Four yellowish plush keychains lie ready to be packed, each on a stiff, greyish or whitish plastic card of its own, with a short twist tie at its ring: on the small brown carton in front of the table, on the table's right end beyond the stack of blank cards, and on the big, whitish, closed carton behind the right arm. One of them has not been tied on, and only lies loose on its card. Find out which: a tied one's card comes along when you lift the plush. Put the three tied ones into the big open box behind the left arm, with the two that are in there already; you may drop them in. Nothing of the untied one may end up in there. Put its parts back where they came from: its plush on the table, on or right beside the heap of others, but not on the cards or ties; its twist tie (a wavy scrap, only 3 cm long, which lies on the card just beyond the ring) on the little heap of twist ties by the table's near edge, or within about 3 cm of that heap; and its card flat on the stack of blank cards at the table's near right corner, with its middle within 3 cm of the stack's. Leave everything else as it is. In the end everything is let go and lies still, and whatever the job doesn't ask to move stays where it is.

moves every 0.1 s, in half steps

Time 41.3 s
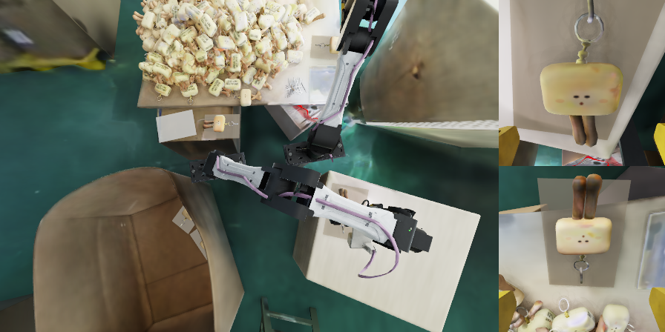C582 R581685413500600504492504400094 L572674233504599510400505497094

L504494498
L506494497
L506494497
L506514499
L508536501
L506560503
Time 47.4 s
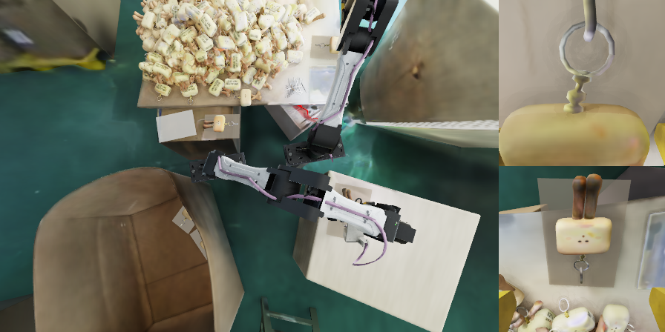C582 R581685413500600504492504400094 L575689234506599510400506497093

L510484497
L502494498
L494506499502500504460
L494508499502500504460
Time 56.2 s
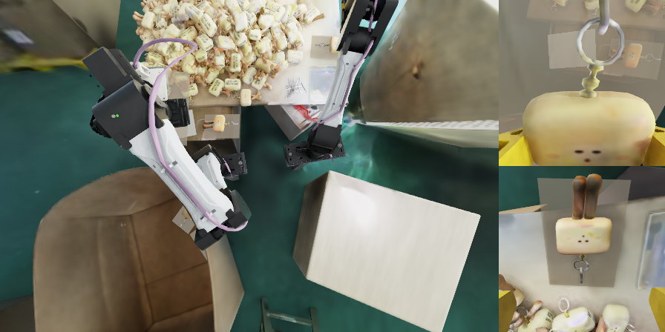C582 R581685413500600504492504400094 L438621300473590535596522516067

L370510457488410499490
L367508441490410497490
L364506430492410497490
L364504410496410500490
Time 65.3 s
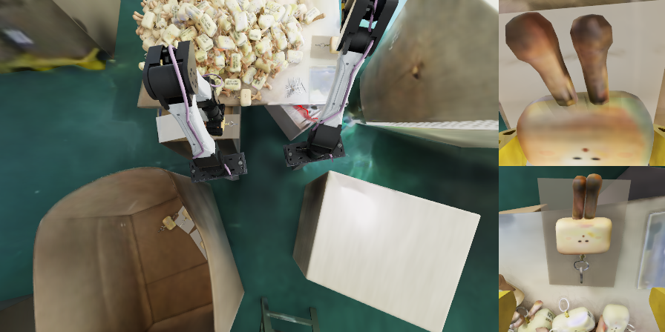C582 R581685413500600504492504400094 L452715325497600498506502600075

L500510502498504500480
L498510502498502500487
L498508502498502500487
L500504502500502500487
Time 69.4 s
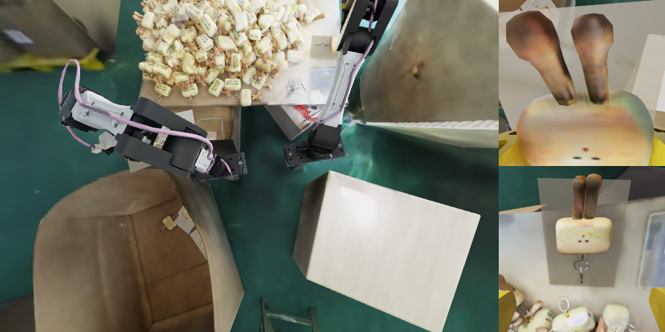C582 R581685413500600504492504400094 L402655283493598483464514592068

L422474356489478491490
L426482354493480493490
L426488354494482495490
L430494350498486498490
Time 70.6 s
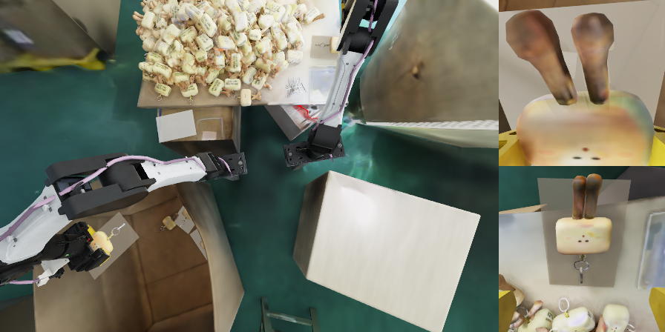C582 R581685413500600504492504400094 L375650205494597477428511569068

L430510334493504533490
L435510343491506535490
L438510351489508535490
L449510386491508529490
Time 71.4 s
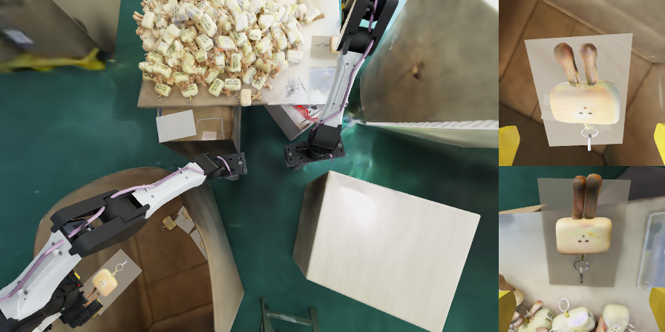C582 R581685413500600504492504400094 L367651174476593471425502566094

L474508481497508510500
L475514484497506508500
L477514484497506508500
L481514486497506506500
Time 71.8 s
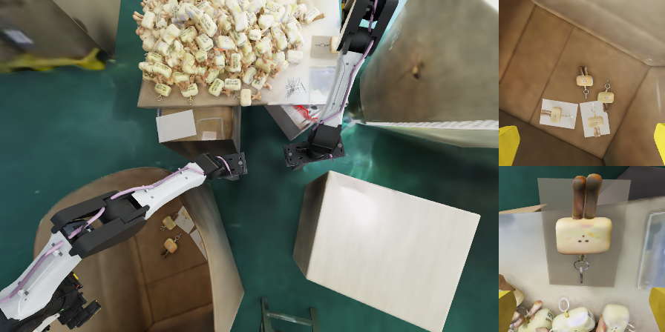C582 R581685413500600504492504400094 L366651173474592471426501568094

L487508489500504504500
L495500493
L498498496
hold
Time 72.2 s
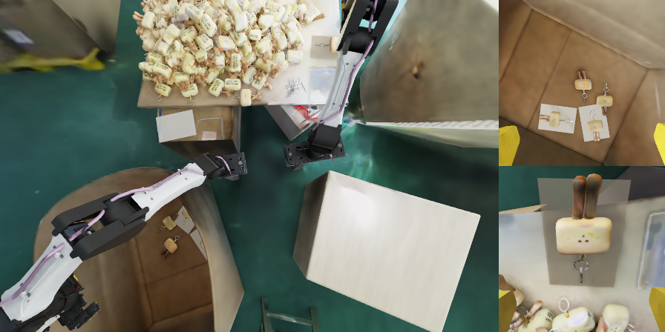C582 R581685413500600504492504400094 L364652172472591471428499569094

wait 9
R503522508504500502500
R506544519510500503500
R507578515508502505500
R507598509503502506500
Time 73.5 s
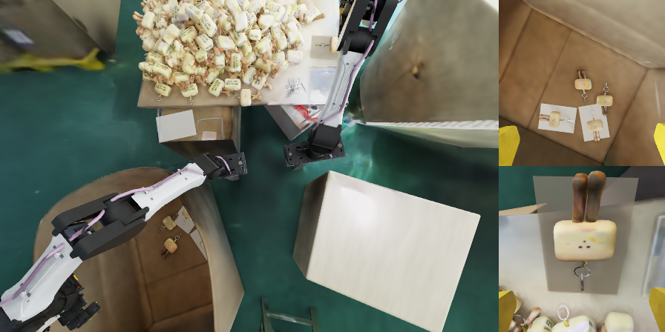C582 R581691413499600505492505400094 L364652172472591471428499569094

R507592509504502504500
R505596507
R500590502
R498580502
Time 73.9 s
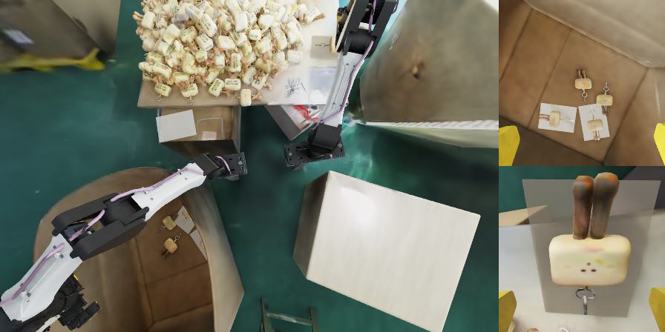C582 R582701414498600507491506401094 L364653172472592471428499569094

R498572502
R498568500
R496568496496500504500
R495570491493500505500
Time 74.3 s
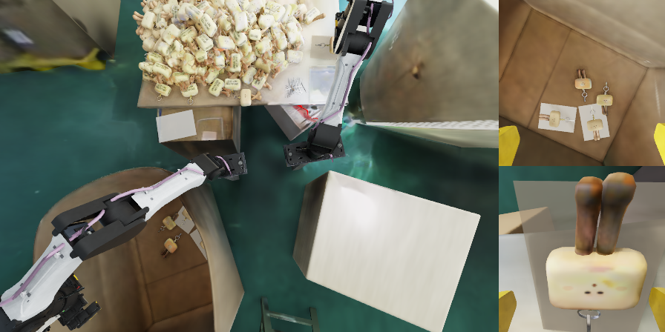C582 R582706415498600508491507401094 L364653172472592471428499569094

R495556491494500503500
R496538498
R498520502500500502460
R500516504502500502460
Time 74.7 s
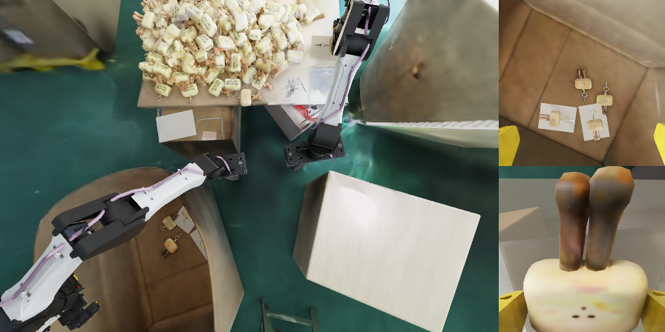C582 R582711414497600505491504400071 L364653172472592471428499569094

R500516504502500502479
R498516504502500502489
R498516500500500502490
R498516500500500502490
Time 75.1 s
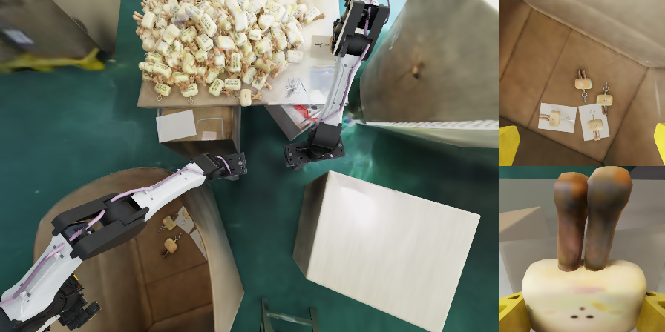C582 R582711414497600505491505401066 L364653172472592471428499569094

R498496498
R498478498
R500450498
R500422500
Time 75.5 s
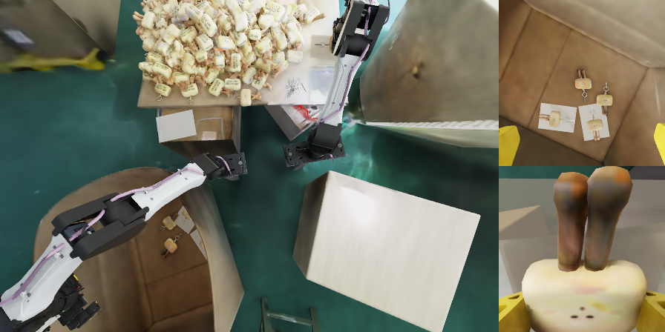C582 R581711414496600505491504400066 L364653172472592471428499569094

R502412500
R502408498
R502418500
R504426500
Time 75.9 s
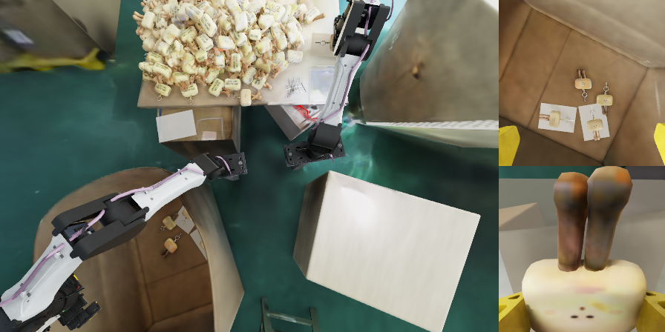C582 R581707413495600502491502400066 L364653172472592471428499569094

R505430507
R505432509506500497490
R505432509506500497490
R505434511506500497490
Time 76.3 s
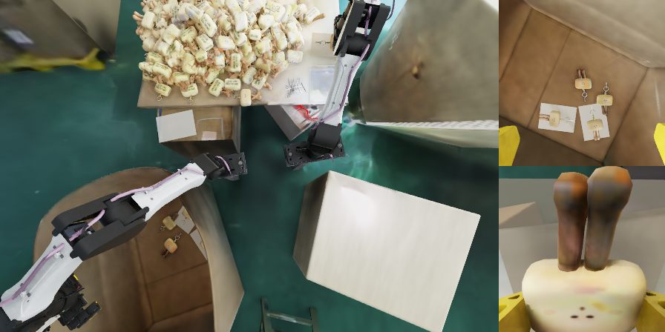C582 R581706413495600502491501400066 L364653172472592471428499569094

R507440511508500497490
R505454511506500497490
R504476502
R501502494
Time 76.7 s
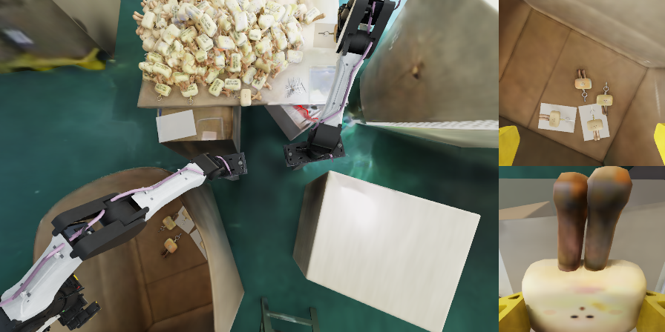C582 R581697415496600507491506401066 L364653172472592471428499569094

R501516492
R501516494
R501516494
R502516496
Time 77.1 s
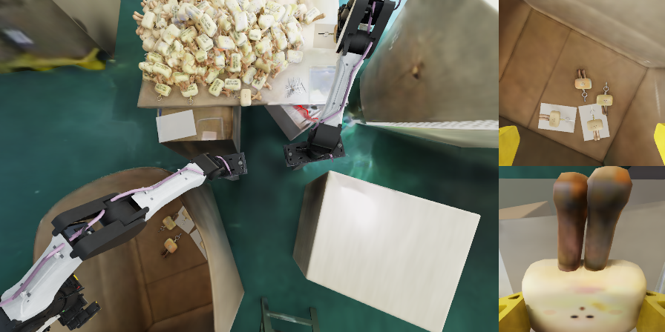C582 R581697415496600506491506401066 L364653172472592471428499569094

R502516496
R500514496
R500514498
R500514498
R500514498
R500512498
R500508500
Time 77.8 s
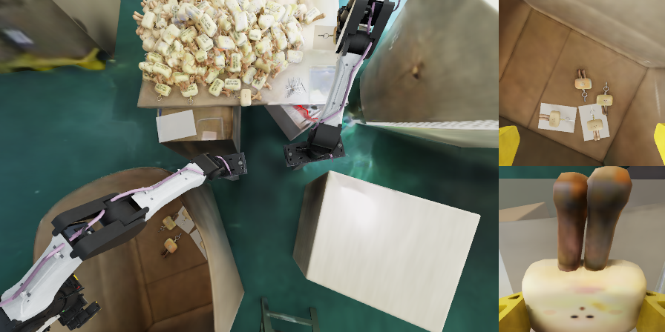C582 R581698414496600505491504400066 L364653172472592471428499569094

hold
hold
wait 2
R495476493502496500490 L493498525502508498500
R489452485500492500490 L489496551507516495500
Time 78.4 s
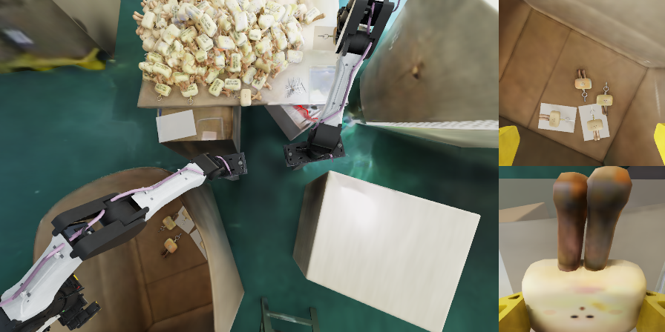C582 R581700413496600503492503400066 L364652172472592472428499569094

R477408466500484500490 L482496601515532489500
R468352459504476498490 L476498642523544486500
R455308447511468495490 L470502680530556483500
R446294440515464493490 L475506694534562479500
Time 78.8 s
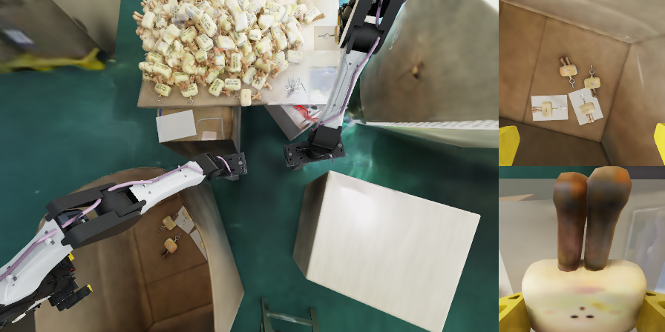C582 R578684405496600502501502400066 L359650191472595484443497582094

R425314422511456491490 L482508699534562479500
R414342411509452491490 L491510698534562479500
R403368400505448490490 L495506696532562481500
R400380396505446490490 L495502696530564483500
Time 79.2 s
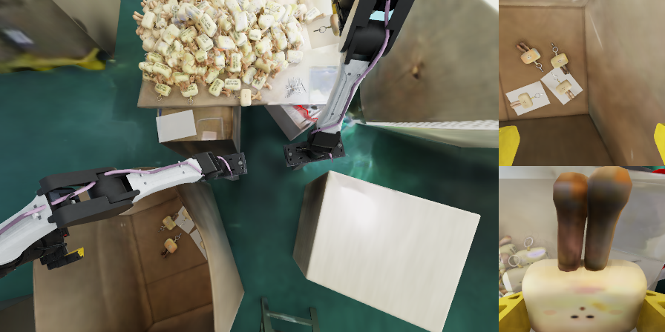C582 R565660392499600507524507403066 L354650220479598505471489595094

R394390393509442489490 L497502695528564485500
R388396389509440489490 L499502695527564487500
R381410386509436491490 L503508693529564487500
R379420386509434493490 L508514690529564487500
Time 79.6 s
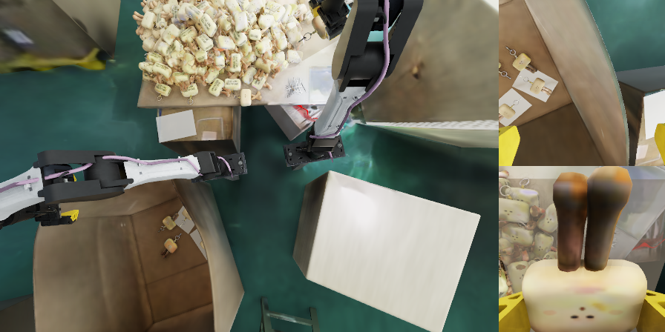C582 R549646379501599512549510414066 L350650246487597519499481598094

R379436382506432497490 L514530686530562485500
R382444376504430496490 L516546682532562481500
R384450372504428498490 L523576673533560473500
R386456368504424500490 L530602666535558467500
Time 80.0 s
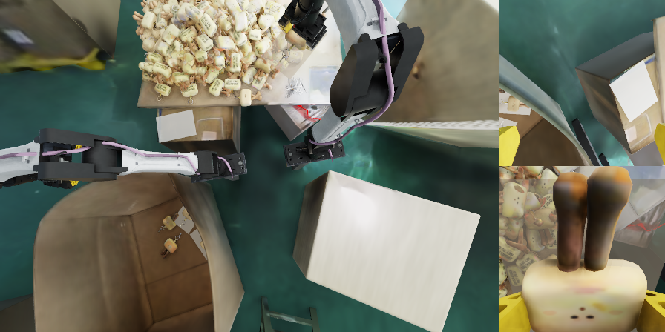C582 R526636359497599516581512443066 L350654278501594534533468589094

R393460361502422502490 L541624651536554461500
R397462357502420504490 L550632642536550461500
R400466352499416506490 L558640624536544461500
R404468350499414508490 L563646611536538461500
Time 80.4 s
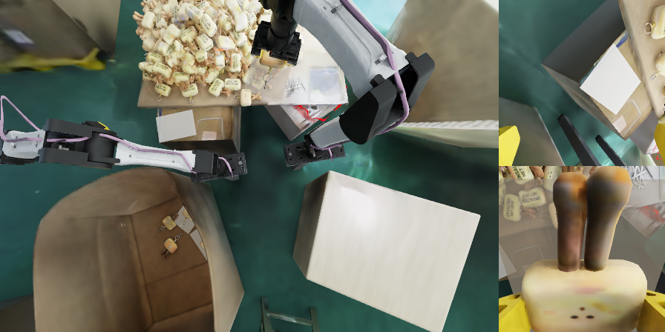C582 R507630338489598515598514484066 L355673299526586543548450572094

R409470346499412510490 L571656593536534461500
R413470347499410512490 L578666582536530459500
R415468347498410516490 L580660568534526463500
R414464349500410518490 L579648560533522469500
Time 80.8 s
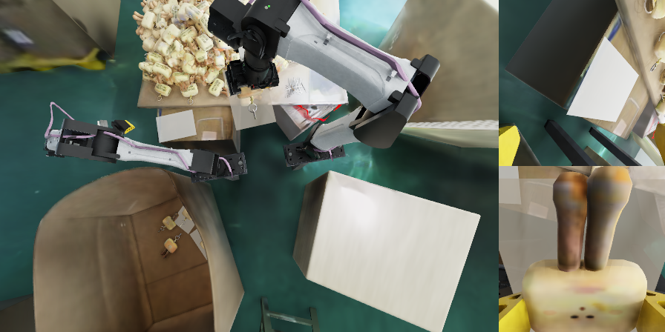C582 R492627315480598507593516533066 L364698310546574548548433557094

R410460351502412522490 L564610546528516479500
R408458352501412526490 L551580537524512484500
R406464354501418526490 L538544526517506488500
R402468354499420528490 L532526517511504487500
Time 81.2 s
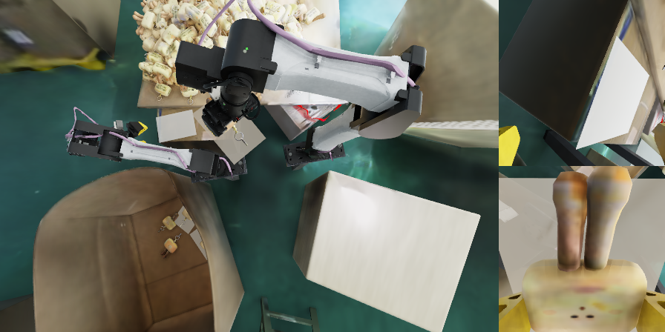C582 R479623292472596497566522572066 L369709314551569551550428548094

R402468350499424530490 L529514513509502487500
R404468348499426534490 L531512511508500485500
R407470344499430534490 L531514511506500484500
R409472342496434536490 L531514511506500484500
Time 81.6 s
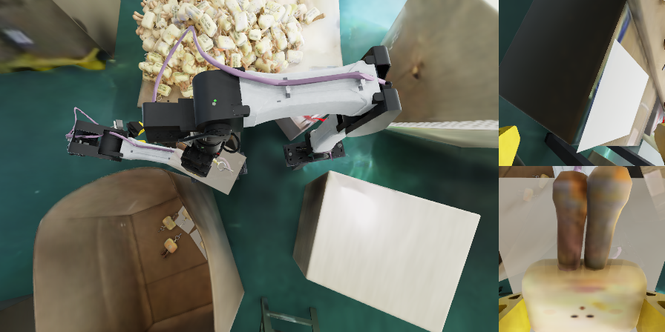C582 R465622268466593486532525591066 L369710315551568552550427546094

R407476340496436536490 L531512509504500484500
R409480338498438538490 L525508507503500486500
R408486336498442538490 L516500502501500490500
R410492336500444540490 L508496499
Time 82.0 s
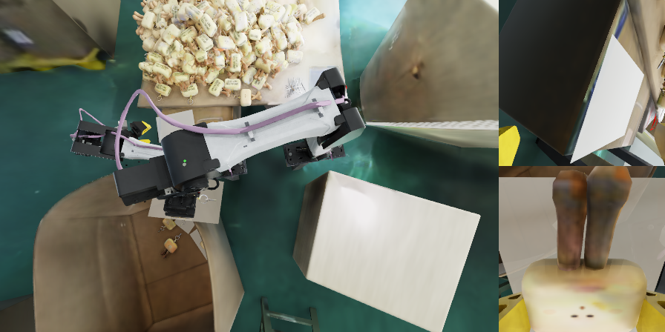C582 R452624244462589476498526597066 L372711316555564553546423545094

R409502344502448540490 L502496498
R410508351502452542490
R420506372502460538490
R428502390500466536490
